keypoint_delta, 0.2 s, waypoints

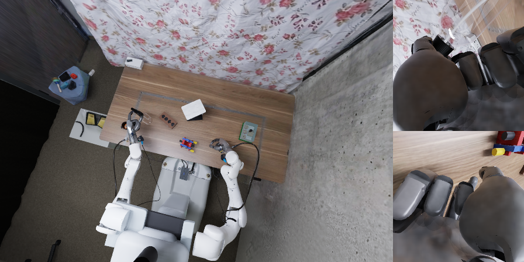R 101 1205 145, -78 63 -3, -50 -64 -58, 11, tips -23 -160 231, -22 -177 230, 0 -139 141, 17 -145 132, 34 -150 121. L -399 1126 350, 56 18 81, -81 32 49, 57, tips -48 136 236, -48 207 235, -8 139 139, 10 147 132, 30 150 125. Camera 1305, 0 98 20, 100 0 0

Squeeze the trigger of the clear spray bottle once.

R500500500497497497502503502i500500500m500500500 L515496487511501495500497499m500500500
